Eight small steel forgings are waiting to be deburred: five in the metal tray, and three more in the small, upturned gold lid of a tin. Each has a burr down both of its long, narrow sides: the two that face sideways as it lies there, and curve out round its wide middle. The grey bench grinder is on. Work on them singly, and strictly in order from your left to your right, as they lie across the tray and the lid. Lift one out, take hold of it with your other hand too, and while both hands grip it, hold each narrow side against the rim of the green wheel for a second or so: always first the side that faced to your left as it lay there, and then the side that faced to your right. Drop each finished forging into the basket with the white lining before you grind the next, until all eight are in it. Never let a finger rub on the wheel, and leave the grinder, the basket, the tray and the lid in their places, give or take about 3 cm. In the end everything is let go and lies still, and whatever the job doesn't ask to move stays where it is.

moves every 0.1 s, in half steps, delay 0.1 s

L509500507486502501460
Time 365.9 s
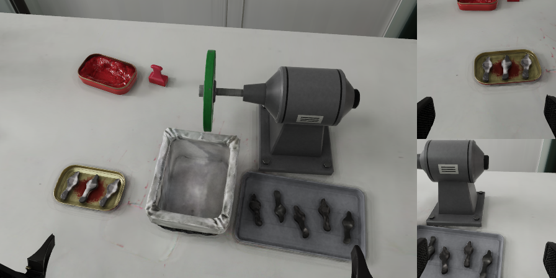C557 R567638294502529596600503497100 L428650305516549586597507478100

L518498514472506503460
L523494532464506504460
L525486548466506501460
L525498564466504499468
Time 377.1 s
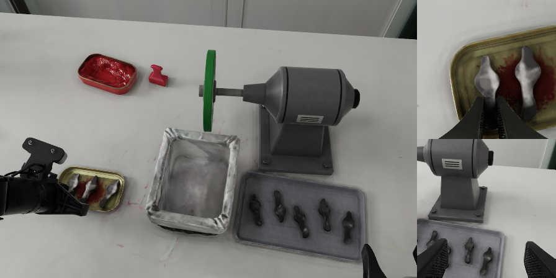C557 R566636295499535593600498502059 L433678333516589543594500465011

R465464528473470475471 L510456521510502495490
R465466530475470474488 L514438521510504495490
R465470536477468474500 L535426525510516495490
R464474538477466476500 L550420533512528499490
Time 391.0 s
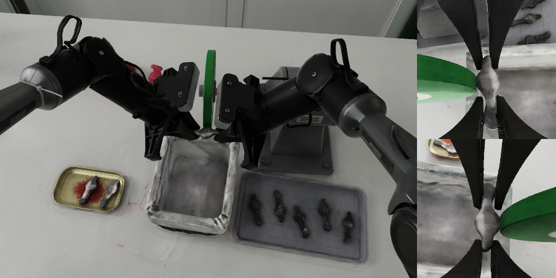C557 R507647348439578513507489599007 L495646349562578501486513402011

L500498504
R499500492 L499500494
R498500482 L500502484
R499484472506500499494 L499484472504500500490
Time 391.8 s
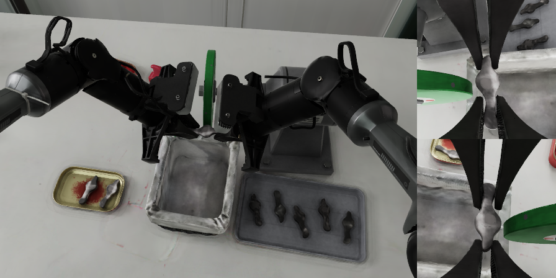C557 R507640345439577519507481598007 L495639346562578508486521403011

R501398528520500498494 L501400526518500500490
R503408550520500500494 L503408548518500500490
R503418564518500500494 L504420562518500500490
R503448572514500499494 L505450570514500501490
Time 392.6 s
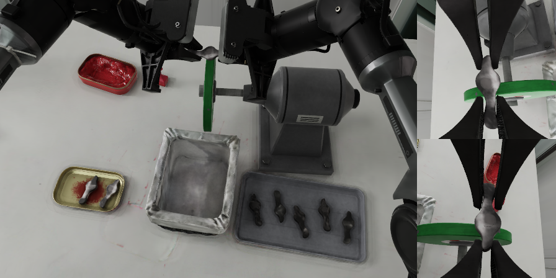C557 R508615367440570539506456589007 L497614368563572528487546412011

R503514568510500499494 L505516568510502501490
R503526570510500499494 L505528568510502501490
R503534566510500499494 L505536564510500501490
R502534556510500499494 L504534554508500501490
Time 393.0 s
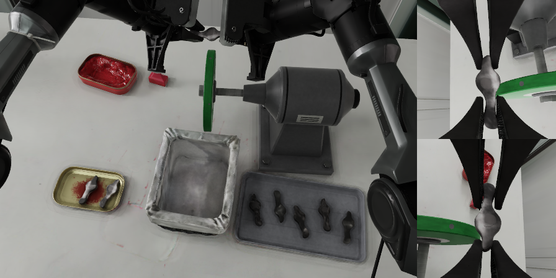C557 R509617380440567544506449586007 L497616380564570533487552416011

R502536544510500499494 L504538542508500501490
R501534532508500499494 L503536532508500501490
R501532526508498499494 L502534524506500499490
R500532520 L502534518504502500490
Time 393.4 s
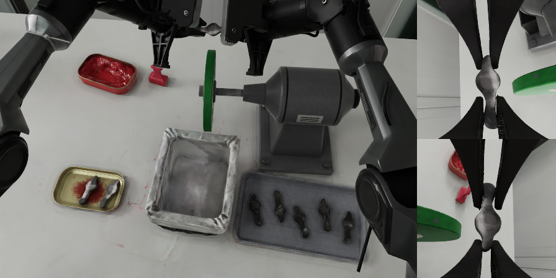C557 R510622387441564549506443582007 L498621387563568538487558420011

R499530512502498500494 L499532510
R498528504 L500532504
R498528500 L500530500500502500490
R498530498500500500494 L500530496
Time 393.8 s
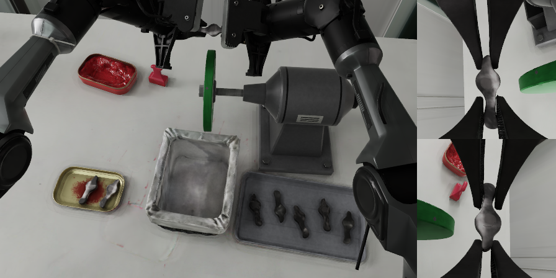C557 R510625390441563550506441581007 L498624390564566540487560421011

R498528498 L500530496500500500490
R498522498502500500494 L500524496
R498510496 L499512494
R497504494 L499506494
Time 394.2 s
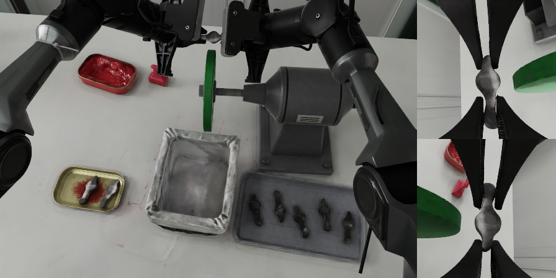C557 R510630390441563551506441580007 L498629391564566540487561422011

R499500494 L499502492
R499498494 L499500492
R499498492 L499502492
R499498492 L499502492
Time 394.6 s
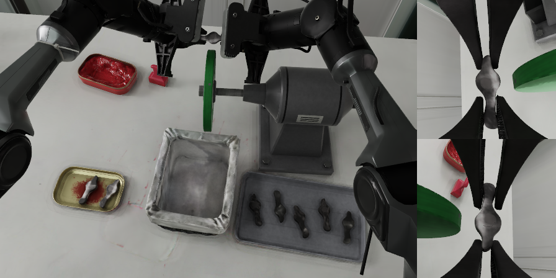C557 R510630391441562551506440580007 L498629391564566541486561422011

R499500494 L499502492
L500500496
hold
hold
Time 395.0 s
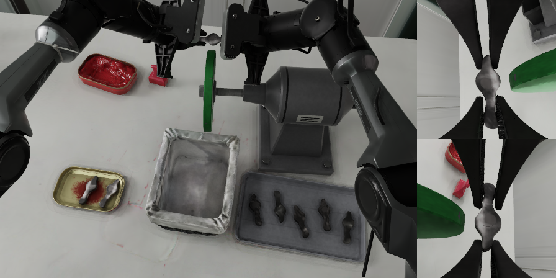C557 R510630390441563551506440580007 L498629390564566540486561422011

hold
hold
hold
hold
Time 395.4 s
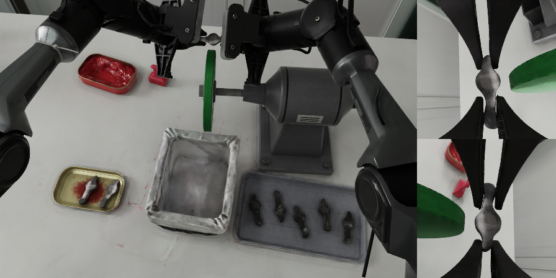C557 R510630390441563551506440580007 L498629390564566540486561422011

hold
hold
hold
hold
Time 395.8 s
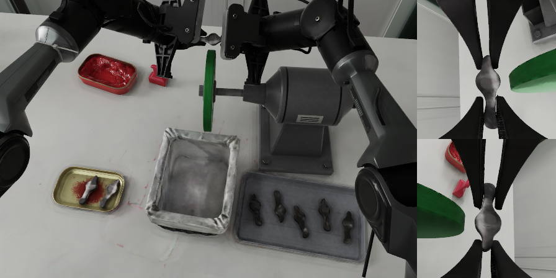C557 R510630390441563551505440580007 L498629390564566540486561422011

hold
hold
hold
hold
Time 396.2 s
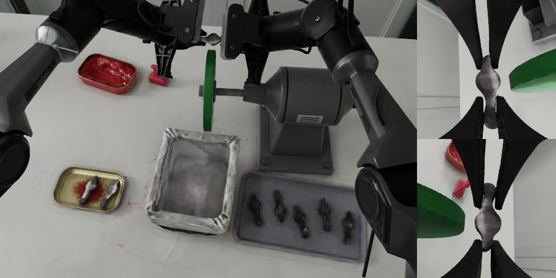C557 R510630390441563551505440580007 L498629390564566540486561422011

hold
hold
hold
hold
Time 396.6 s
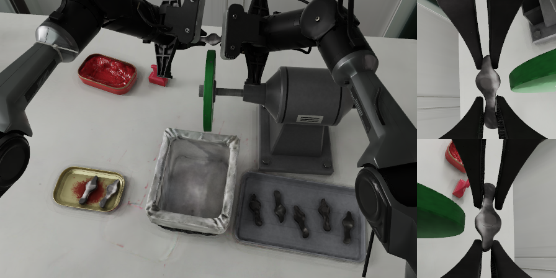C557 R510630390441563551505440580007 L498629390564566540486561422011

hold
hold
hold
hold
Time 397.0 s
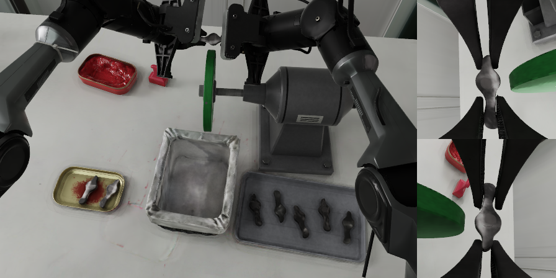C557 R510630390441563551505440580007 L498629390564566540486561422011

hold
hold
hold
hold
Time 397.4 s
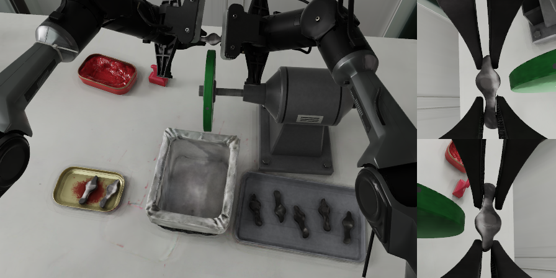C557 R510630390441563551505440580007 L498629390564566540486561422011

hold
hold
hold
hold
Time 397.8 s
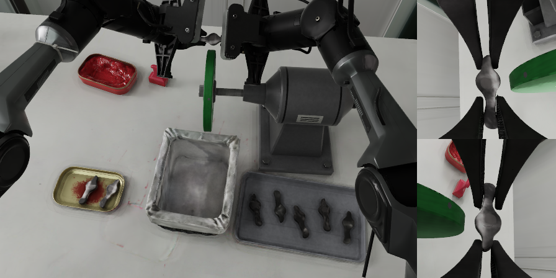C557 R510630390441563551505440580007 L498629390564566540487561422011

hold
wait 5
R497504492 L499506492
R496508484 L498510484
R497508486 L498510484
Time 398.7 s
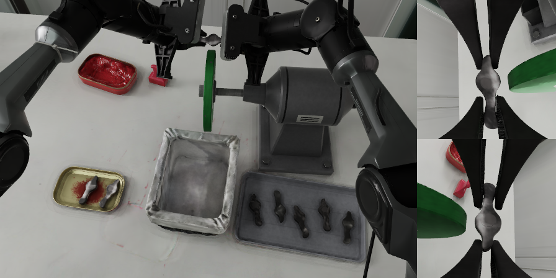C557 R509630389441563550506441580007 L498629389564566539486560421011

R499504492 L499506492
L502504496
R502504500 L502506498
R502506500 L502508498
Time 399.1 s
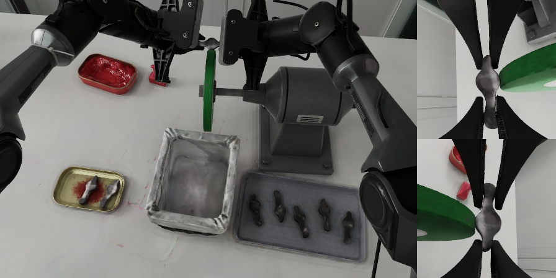C557 R509630387441562551506440580007 L497630388564566540486560421011

R502506500 L502508498
R502506500 L502508498
R502506500 L502508498
R502506500 L502506498
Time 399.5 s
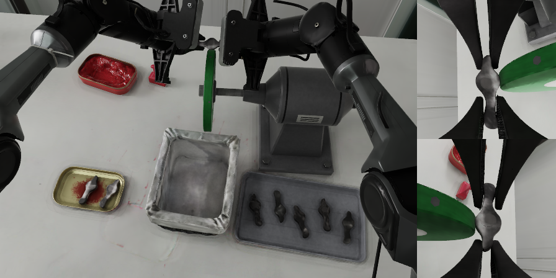C557 R509631387441562551505440579007 L497630388564566540487561422011

R502506498 L502506498
R502504498 L502506498
R502504498 L502506498
R500506498 L502506498
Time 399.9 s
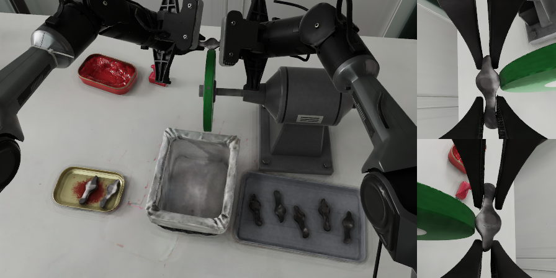C557 R509631387441562552505439579007 L497630388564565541487561422011

R500504498 L502506498
R500504498 L502506496
R500504496 L502506496
R500504496 L502506496
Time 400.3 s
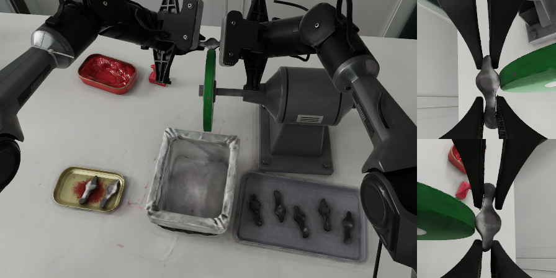C557 R509631387441562552505439579007 L497630388564565541487562422011

R500506498 L500506498
R499498508 L501498508
R500488518 L502488518
R501480526 L503482526500500500514
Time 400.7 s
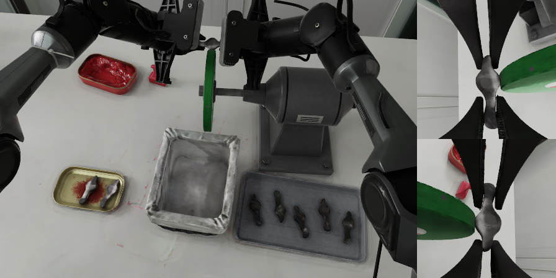C557 R509631388441562551505440580007 L498630388564566541487561422011

R501472528 L501472528502502502512
R499468526 L493462525504500500508
R501470528 L484454522
R503474526 L471444511
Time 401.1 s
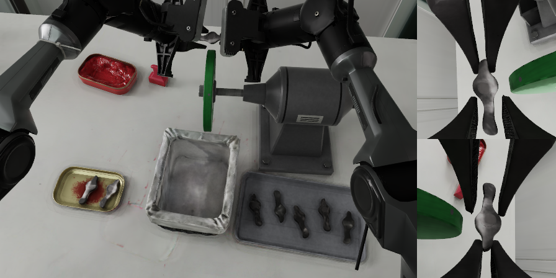C557 R509629390440564549503442581007 L498629390563567538485559421021

R504478524 L460436502
R513470507 L437442496502494498500
R523458492502506500494 L417446494502492496500
R503452472500506498494 L421464496497482492500
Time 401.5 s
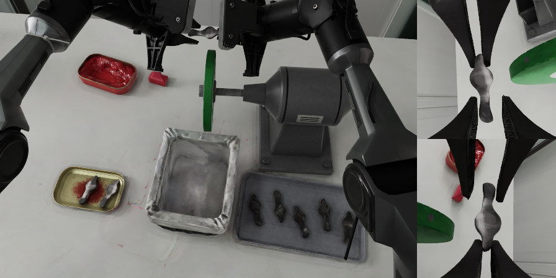C557 R508627391439564547503442582007 L493625389563569536485557419021

R482448458498508496494 L433484497491474491500
R470454461498508496494 L452490499491474491500
R451462457498508496494 L462490502493472489500
R445466453495508494494 L464488502493470489500
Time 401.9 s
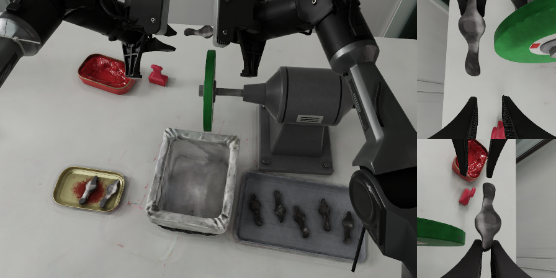C557 R506621384442567547504445583007 L484627385561571536493549413021

R441466454495510494494 L460490502493468489500
R459470470500510496494 L467482507497474490500
R462468466500512496494 L464484506499474490500
R461466458500516496494 L464486502497472490500
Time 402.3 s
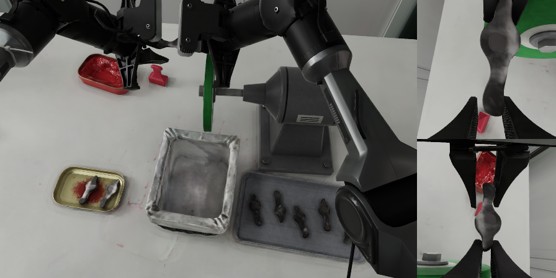C557 R495619376446572544503450586007 L480631382558573536505541409021

R456468448498518496494 L460492498495470490500
R466472461500514498494 L466486505499476492500
R474488458497516494494 L464488504497474492500
R481504450493522491494 L460492498495470490500
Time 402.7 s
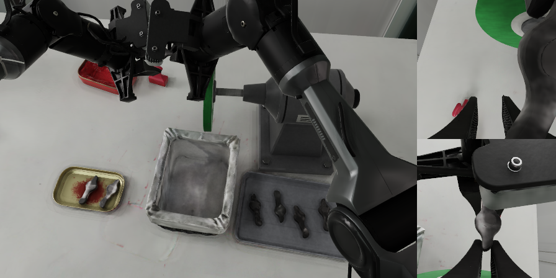C557 R489617367452575545508452588007 L477635378555575537516534407021

R482512442491526487494 L455496495495468490500
R490528439490526483494 L449498493495464490500
R504538441490526483494 L449500491495462490500
R511540453492524483494 L455498491495464490500
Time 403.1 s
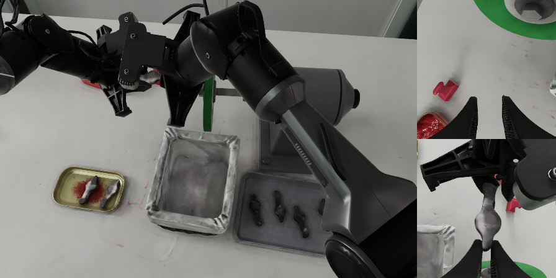C557 R486621356465583544514459590007 L471640373552577537530525408021

R522538460496524482494 L455500489495466492500
R530538463498526482494 L452504485495466492500
R532540463498524482494 L452506483495466492500
R537540464500524480494 L452508481495466494500
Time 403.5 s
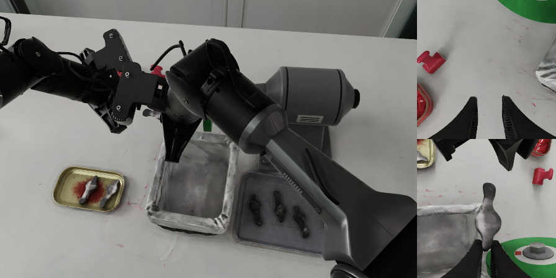C557 R490631346481589541521463591007 L466645366547579538544516412021

R538540462504522479494 L452508481495464494500
R542540461506522479494 L452508479495464494500
R528522479507516487494 L461496494502474496500
R517530494509510491494 L461498492502474496500
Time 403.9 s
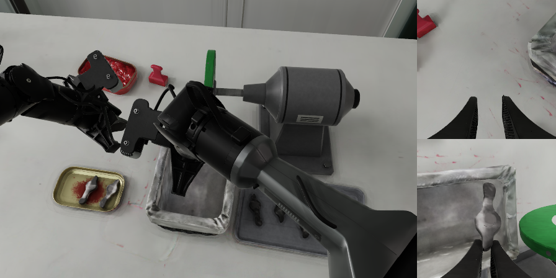C557 R496641337499592539526462589007 L460651358542582538558508419021

R514544501509508493494 L456504482500470496500
R514554503512508495494 L453510475498466496500
R505558508510504499494 L451514469496464496500
R495558513510500503494 L448516467496464496500
